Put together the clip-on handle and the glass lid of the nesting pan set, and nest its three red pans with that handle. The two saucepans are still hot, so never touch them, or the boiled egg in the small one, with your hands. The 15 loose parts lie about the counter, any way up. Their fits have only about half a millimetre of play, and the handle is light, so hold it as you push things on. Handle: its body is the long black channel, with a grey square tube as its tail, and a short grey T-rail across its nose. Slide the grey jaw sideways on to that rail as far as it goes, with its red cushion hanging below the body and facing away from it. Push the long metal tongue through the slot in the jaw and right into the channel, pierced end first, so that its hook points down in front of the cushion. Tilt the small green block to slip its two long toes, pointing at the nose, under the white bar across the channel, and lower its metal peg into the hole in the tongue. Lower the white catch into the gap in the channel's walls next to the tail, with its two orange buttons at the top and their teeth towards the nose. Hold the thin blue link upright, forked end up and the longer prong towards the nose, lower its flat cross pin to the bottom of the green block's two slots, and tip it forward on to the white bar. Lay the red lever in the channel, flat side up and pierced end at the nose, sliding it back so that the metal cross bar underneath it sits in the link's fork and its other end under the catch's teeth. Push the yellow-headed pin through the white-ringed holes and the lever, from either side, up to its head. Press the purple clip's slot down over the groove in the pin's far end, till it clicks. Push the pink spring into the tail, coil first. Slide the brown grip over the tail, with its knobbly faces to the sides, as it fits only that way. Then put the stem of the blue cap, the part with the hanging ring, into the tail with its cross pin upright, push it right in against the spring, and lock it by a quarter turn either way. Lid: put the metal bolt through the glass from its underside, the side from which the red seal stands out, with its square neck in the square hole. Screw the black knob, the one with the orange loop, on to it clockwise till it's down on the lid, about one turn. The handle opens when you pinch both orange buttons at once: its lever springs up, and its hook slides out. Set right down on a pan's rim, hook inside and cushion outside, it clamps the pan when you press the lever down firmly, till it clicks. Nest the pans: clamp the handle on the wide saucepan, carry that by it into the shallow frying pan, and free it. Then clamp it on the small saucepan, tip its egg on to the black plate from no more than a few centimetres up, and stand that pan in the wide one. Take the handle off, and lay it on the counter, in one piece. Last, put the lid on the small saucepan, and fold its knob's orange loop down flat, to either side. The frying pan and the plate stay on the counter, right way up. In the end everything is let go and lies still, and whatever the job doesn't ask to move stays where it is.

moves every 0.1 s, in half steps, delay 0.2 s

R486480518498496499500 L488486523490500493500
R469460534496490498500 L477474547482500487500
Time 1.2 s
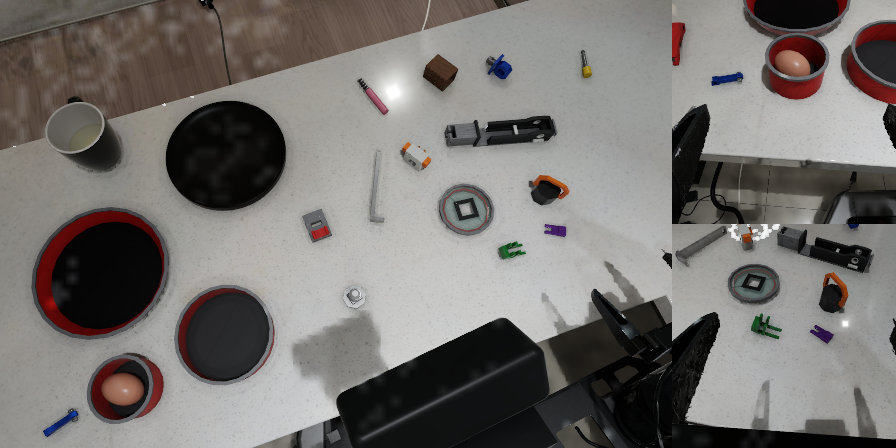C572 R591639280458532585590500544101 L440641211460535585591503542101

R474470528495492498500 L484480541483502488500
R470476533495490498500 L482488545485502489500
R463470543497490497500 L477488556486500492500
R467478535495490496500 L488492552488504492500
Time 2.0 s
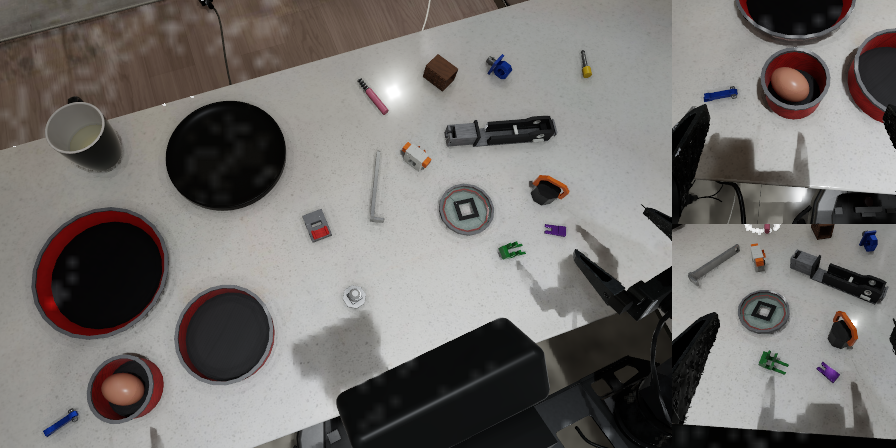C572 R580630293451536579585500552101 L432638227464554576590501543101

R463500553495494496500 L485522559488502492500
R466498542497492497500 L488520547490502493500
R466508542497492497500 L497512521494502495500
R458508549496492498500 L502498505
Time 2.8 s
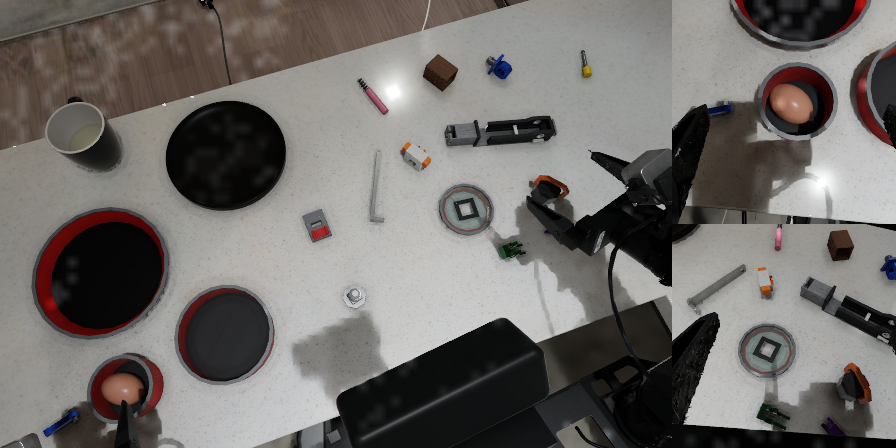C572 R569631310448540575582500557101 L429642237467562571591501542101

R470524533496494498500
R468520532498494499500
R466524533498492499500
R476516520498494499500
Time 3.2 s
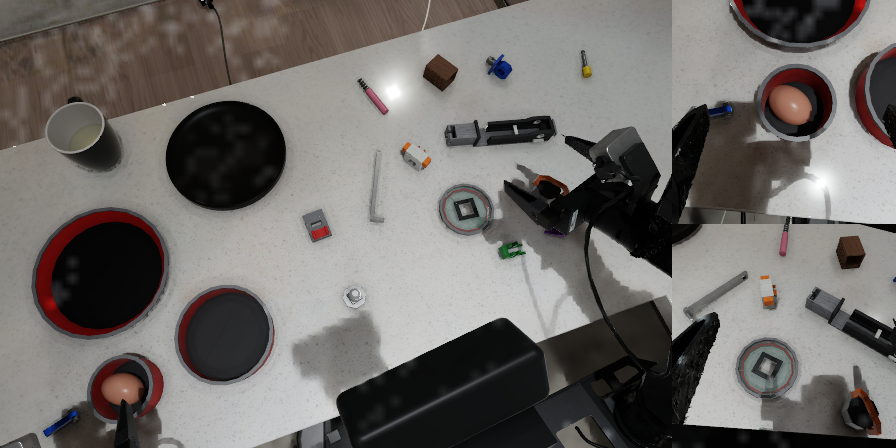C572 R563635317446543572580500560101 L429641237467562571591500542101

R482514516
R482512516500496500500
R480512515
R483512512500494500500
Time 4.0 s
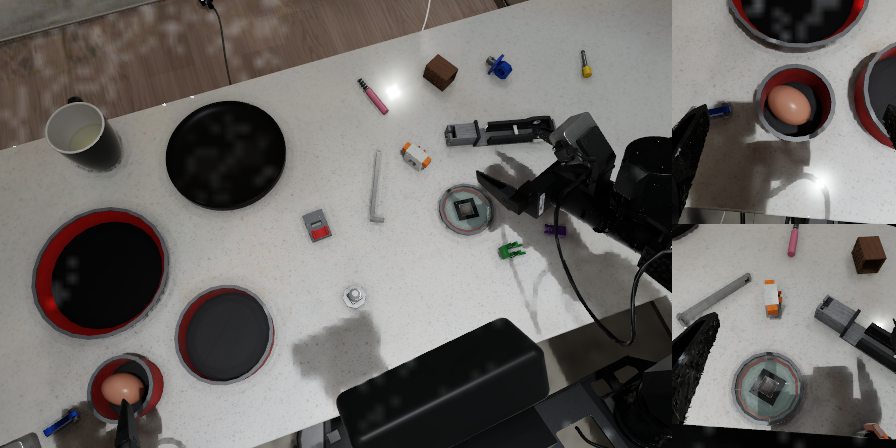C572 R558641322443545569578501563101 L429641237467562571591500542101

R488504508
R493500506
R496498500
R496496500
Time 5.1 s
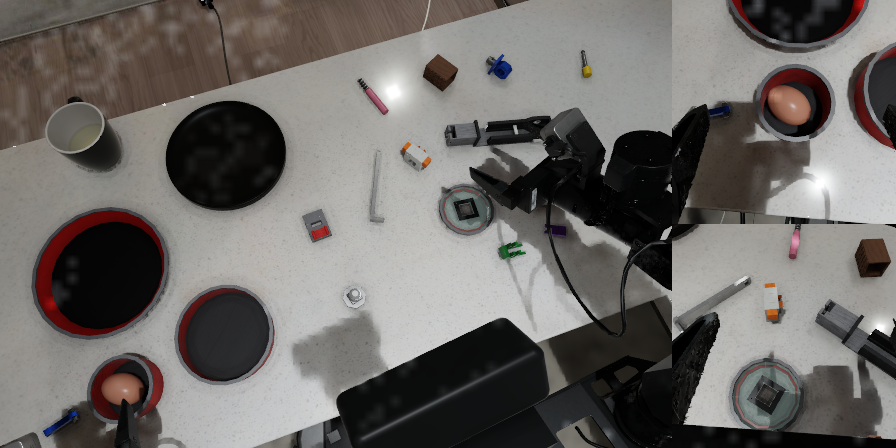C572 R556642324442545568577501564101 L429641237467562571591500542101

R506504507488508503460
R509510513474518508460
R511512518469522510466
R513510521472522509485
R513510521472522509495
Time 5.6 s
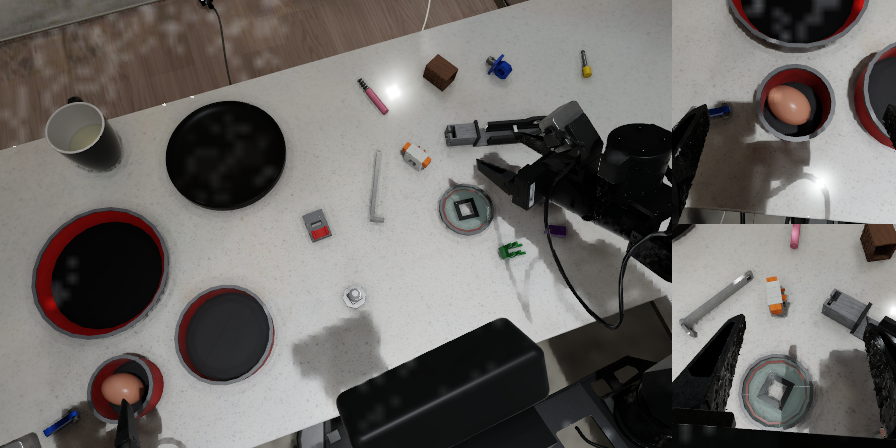C572 R557644325445552566581513557060 L429641237467562571591500542101

R511512520470522508500
R511514520470524508500
R511514520473524507500
R511514518473526507500
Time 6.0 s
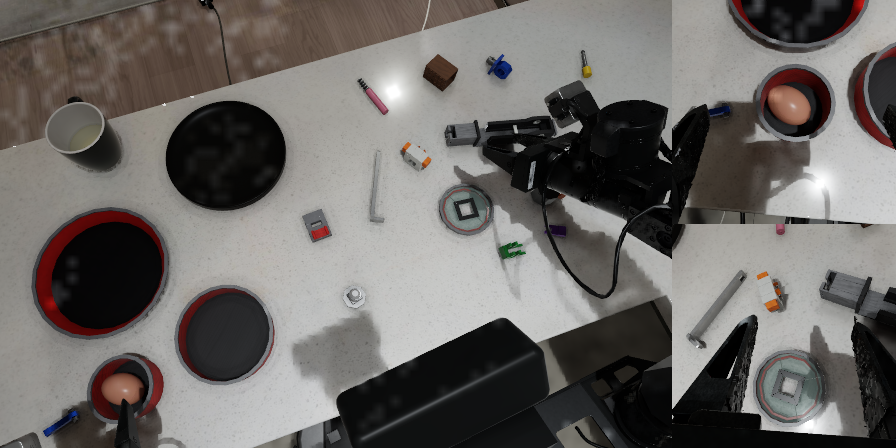C572 R558646329451562561587531538055 L429641237467562571591500542101

R513514519471526507500
R511514518472526505500
R511514520473526506500
R511516518473528506500
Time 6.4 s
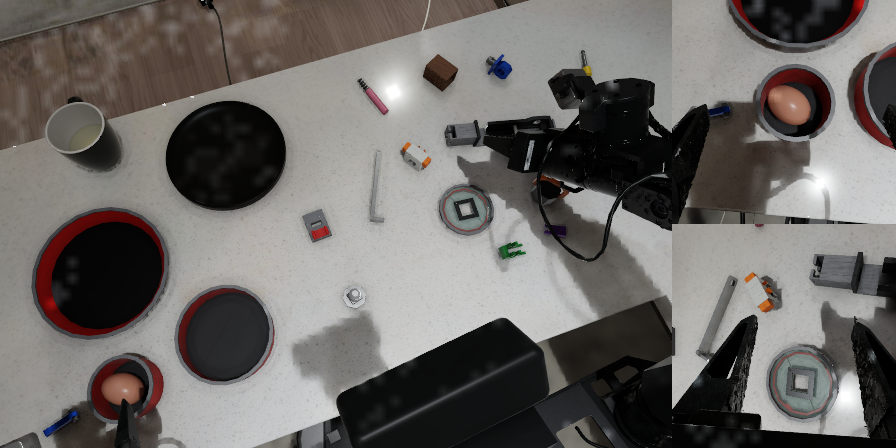C572 R560649332458571556590541516055 L429641237467562571591500542101

R513516519473528506500
R513516519474528504500
R513516521474530504500
R511516518475530502500
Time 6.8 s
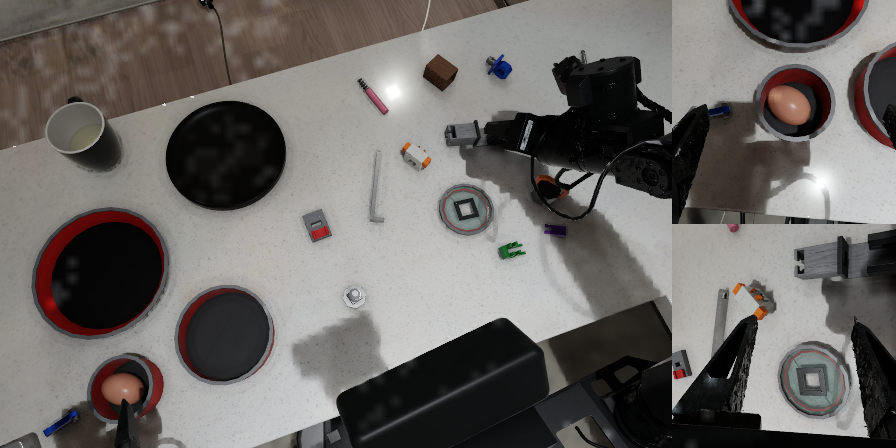C572 R561651334463578550589546494055 L429641237467562571591500542101

R511516518477530503500
R511516518477530503500
R513516519477532503500
R513516519476532500500
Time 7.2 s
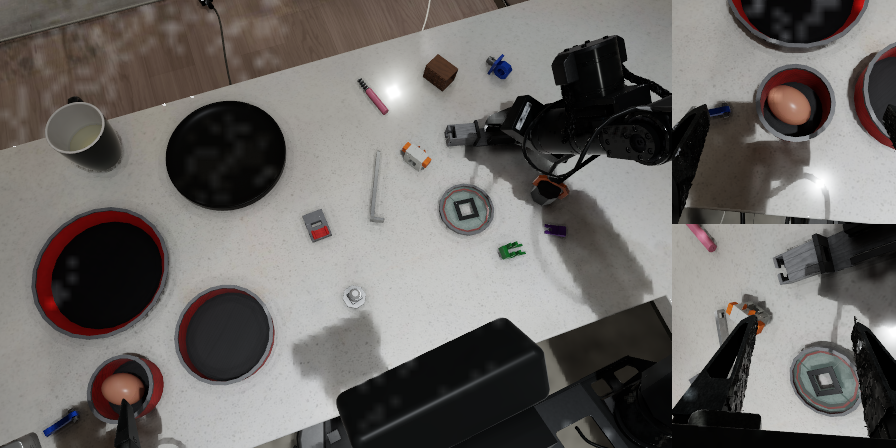C572 R563653337470585543583546469055 L429641237467562571591500542101

R513516519476532500500
R513516519478532499500
R513518519478532499500
R511518518478532499500
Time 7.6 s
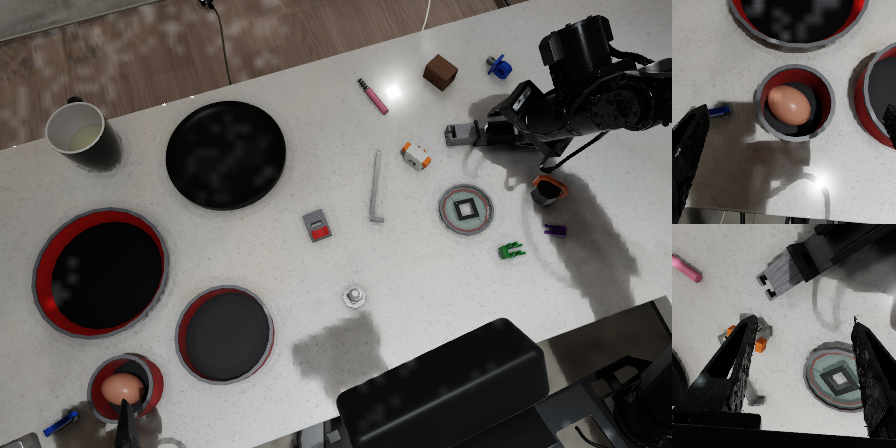C572 R564655340477591535573540445055 L429641237467562571591500542101

R511518518479534497500
R513518519479534497500
R511516518479532497500
R513518519480534495500
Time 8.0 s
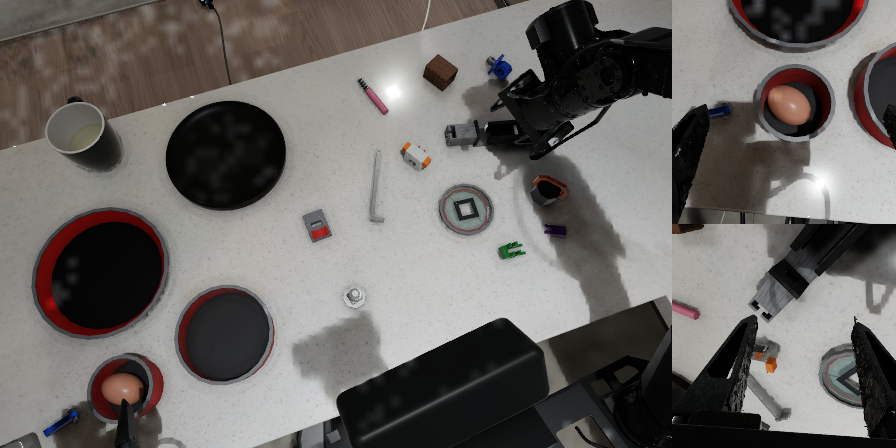C572 R566658343483595525558530425055 L429641237467562571591500542101

R513518519481534494500
R514518517481534494500
R512518517483534494500
R513518519484534493500
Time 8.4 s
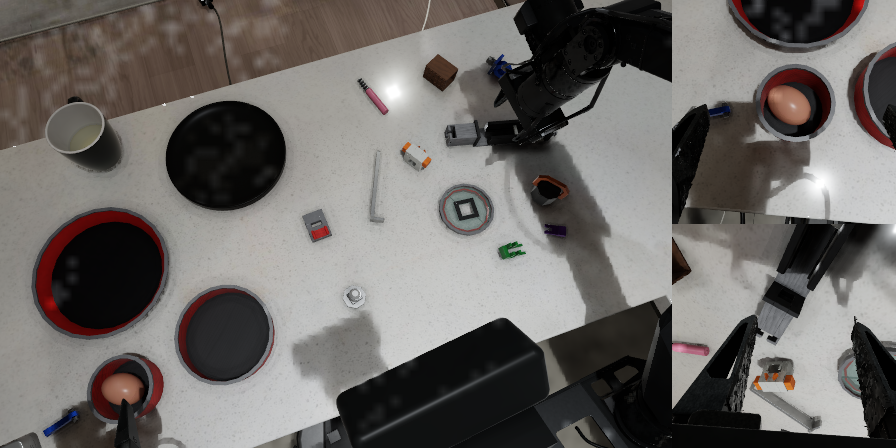C572 R567660345490598515540518410055 L429641237467562571591500542101

R513518519482534492500
R513520519482534492500
R513522519484534491500
R509524513490522493500
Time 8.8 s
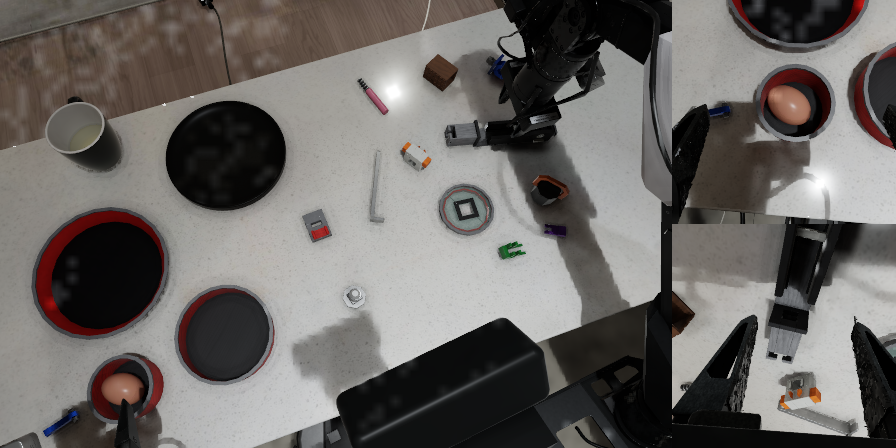C572 R569662348496600505518506402055 L429641237467562571591500542101

R506526507495508496500
R504524500
R504518500
R503516499
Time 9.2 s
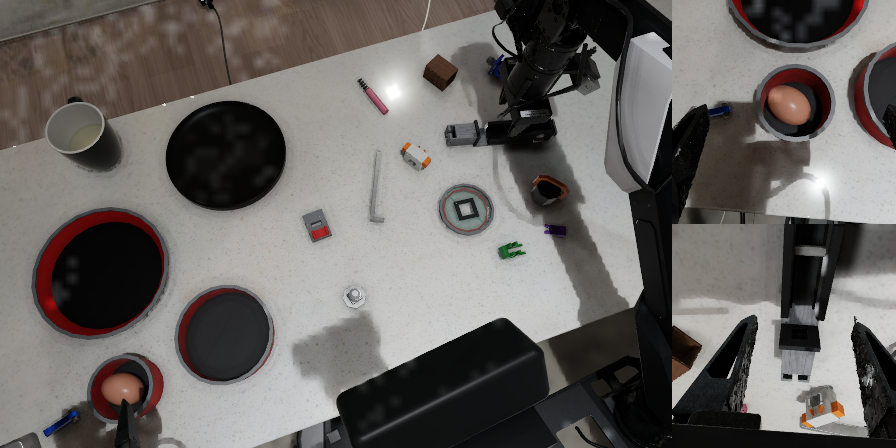C572 R569667350499600501510501400055 L429641237467562571591500542101

R503516499
R503510497
R503504497
hold
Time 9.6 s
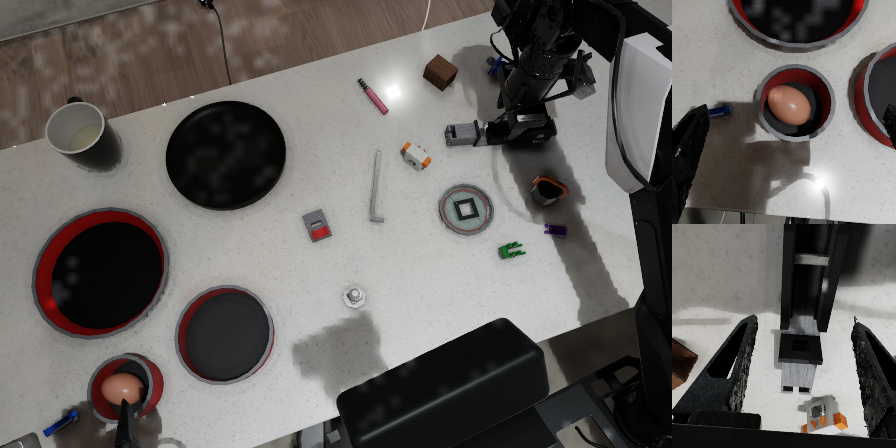C572 R570669350500600500509500400055 L429641237467562571591500542101

hold
hold
hold
hold
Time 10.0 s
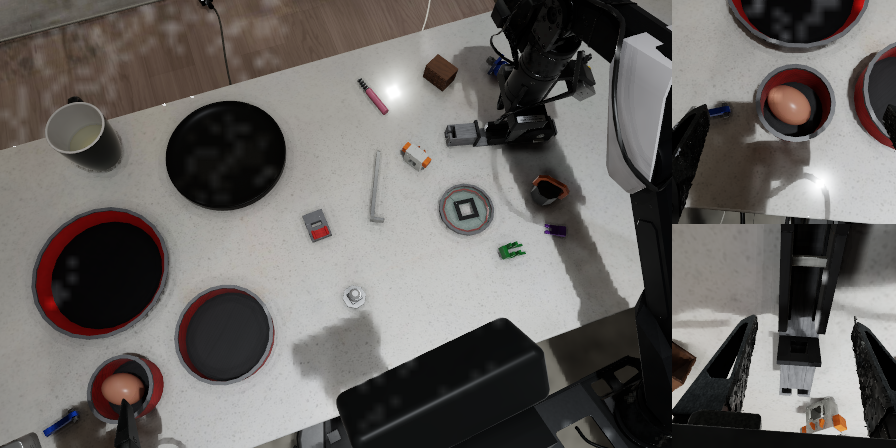C572 R570669350500600500509500400055 L429641237467562571591500542101

hold
hold
R504518502
R505536502501502503500
R505540498
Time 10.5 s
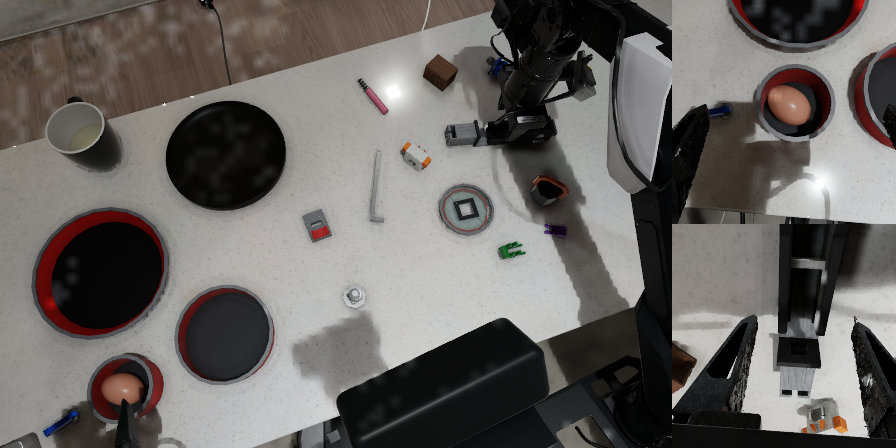C572 R570670350500600501509501400055 L429641237467562571591500542101

R504536495
R502528496
R499524497
R499516497
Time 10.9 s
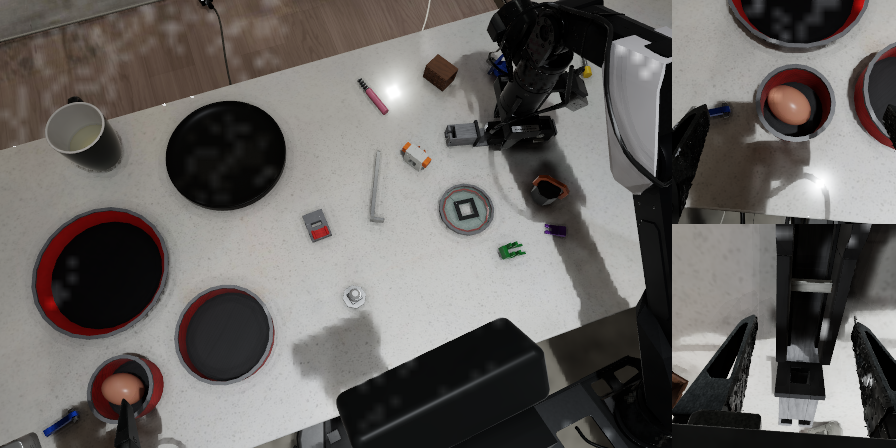C572 R570677350500600502508502400055 L429641237467562571591500542101

R498508499
R498502499497498501460
R498502499499498502460
R498502499500500500460
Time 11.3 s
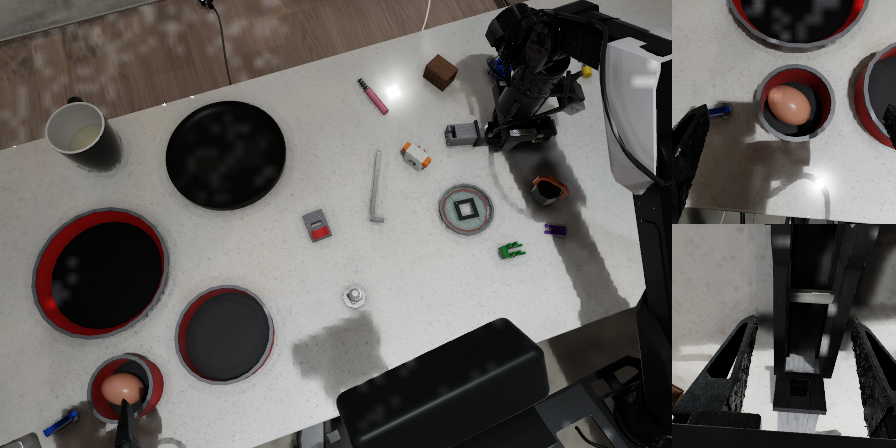C572 R570678350500600501508501400042 L429641237467562571591500542101

R500502500500500500467
R500502500500500500467
R500500500500500500467
hold
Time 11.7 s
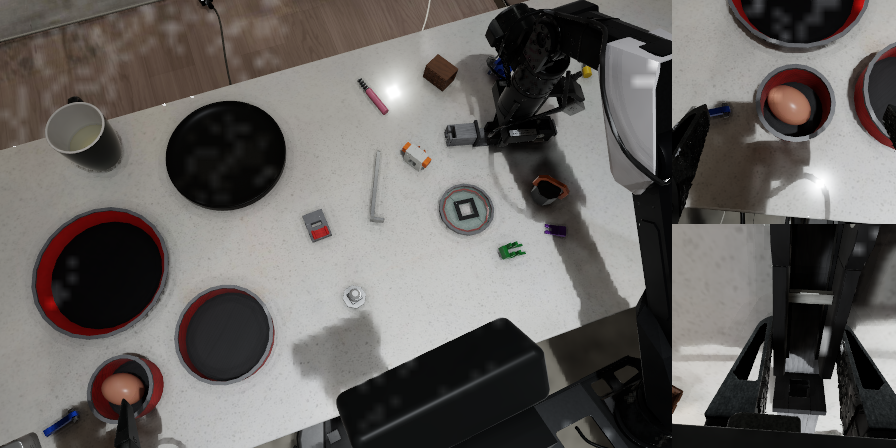C572 R570678350500600502508502400034 L429641237467562571591500542101

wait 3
R501484503
R503466503
R501458503
R500458504
R500472504
R501486503
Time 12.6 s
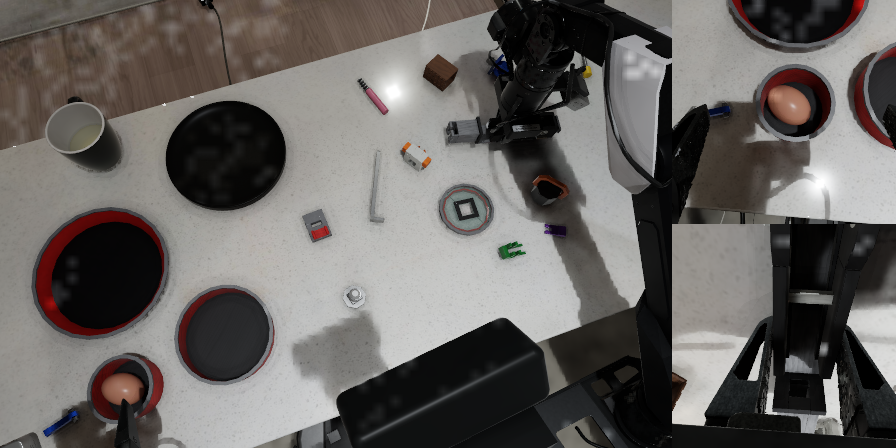C572 R570673350500600500508500400034 L429641237467562571591500542101

R502496501
R502496501
R502496501
R502496501
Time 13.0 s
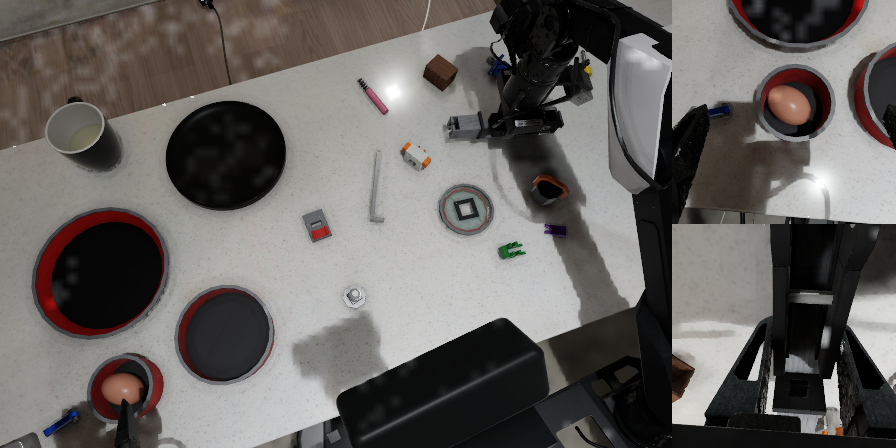C572 R570672350500600501508501400034 L429641237467562571591500542101

hold
hold
hold
hold
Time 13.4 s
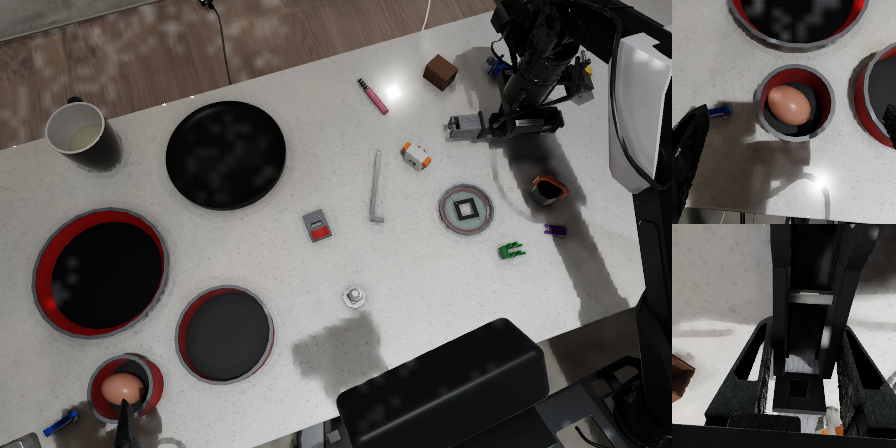C572 R570671350500600501508501400034 L429641237467562571591500542101

R486480476500482500490
R471460452498466499490
R460450438498462499490
R455452438498460499490
R462464439498460499490
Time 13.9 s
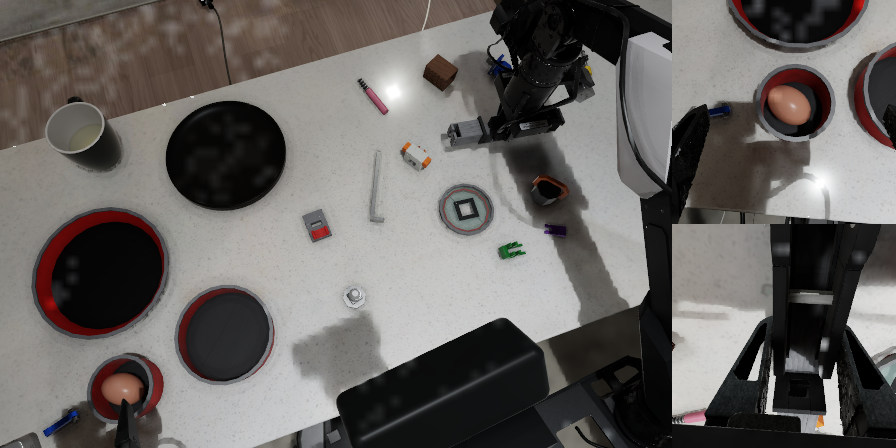C572 R566666344499600500525500403034 L429641237467562571591500542101

R461470441498460499490
R461478441498460499490
R461482441500460500490
R464488440500460500490
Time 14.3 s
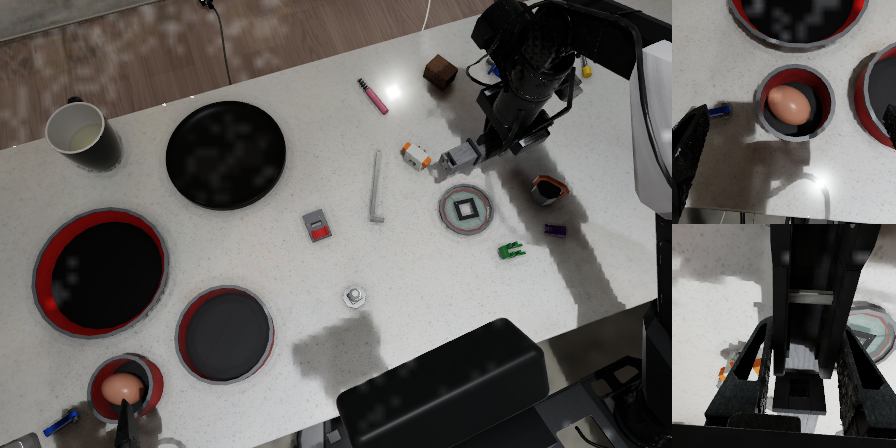C572 R560660333500600498550499414034 L429641237467562571591500542101

R464492440500460500490
R461496441500460500490
R461498441500460500490
R461502441500460500490
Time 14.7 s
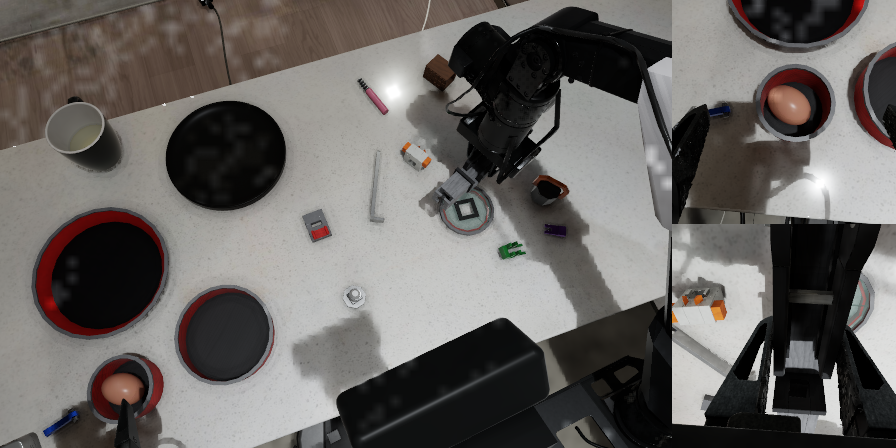C572 R553658322500600498572498430034 L429641237467562571591500542101

R464504440500460500490
R464508440500460500490
R464510440500460500490
R462516439500460500490
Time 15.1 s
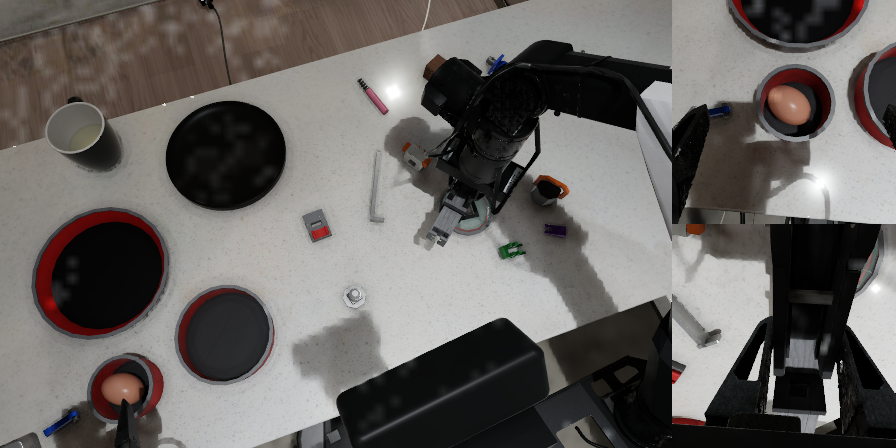C572 R545659310500600498589499455034 L429641237467562571591500542101

R464520440500460500490
R464530438500458500490
R464536438500458500490
R466542439501462498490
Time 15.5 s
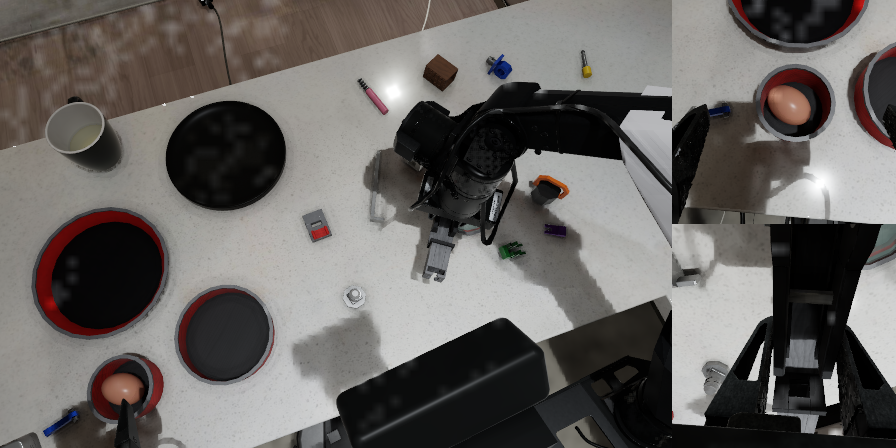C572 R539662301500600498598500478034 L429641237467562571591500542101

R471542447501466498490
R479538458501474498490
R487536470501482498490
R490534478501486498490
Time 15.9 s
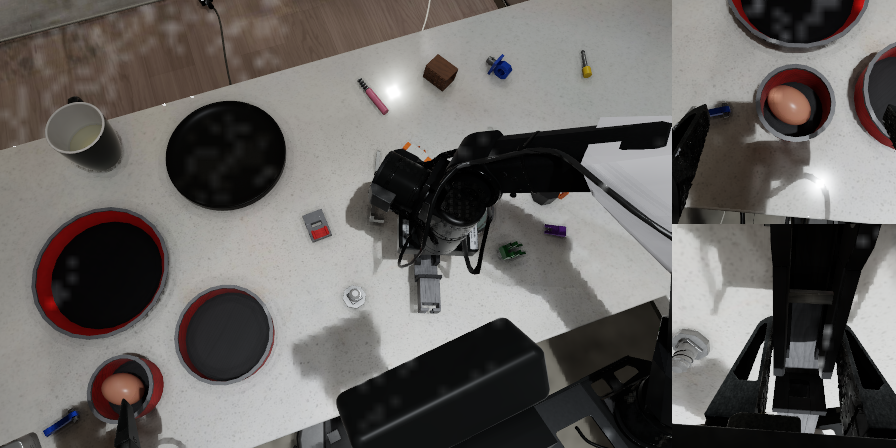C572 R533669292500600499600500500034 L429641237467562571591500542101

R492530483501490498490
R496526485501492498490
R498522490
R500520496
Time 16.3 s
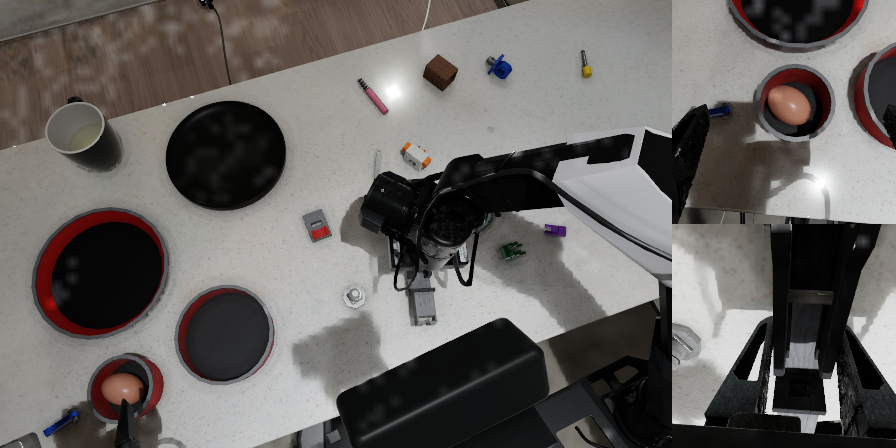C572 R532674289500600500600500507034 L429641237467562571591500542101

R502520496
R503516497
R503516497
R501516498
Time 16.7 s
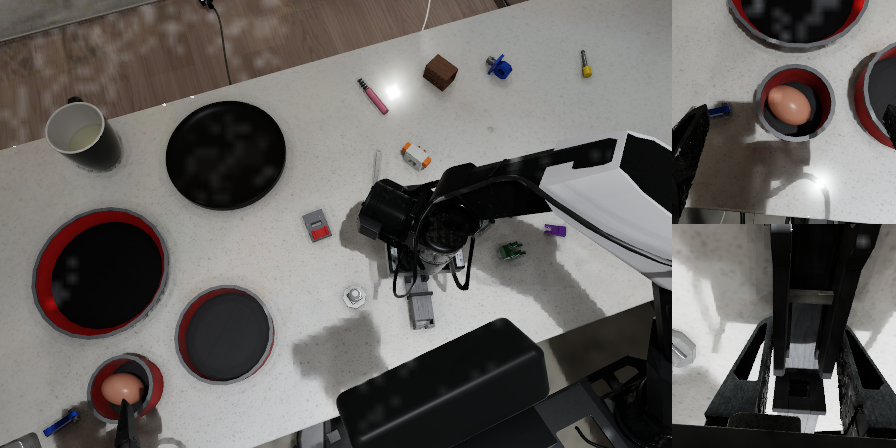C572 R532677289500600500600500508034 L429641237467562571591500542101

R503512499
R503508499
R503506499
R503504499
